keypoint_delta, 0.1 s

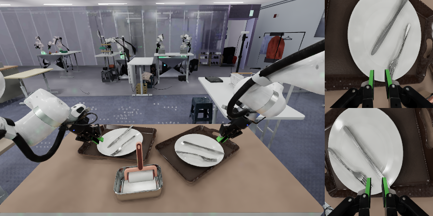R 295 478 617, -50 86 10, 85 46 27, 24. L -329 483 622, 44 85 29, 88 -48 6, 24. Camera 573, 0 44 90, 100 1 0

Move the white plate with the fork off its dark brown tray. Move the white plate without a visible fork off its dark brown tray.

R522511518490491490481493482 L477509509515486503513498493
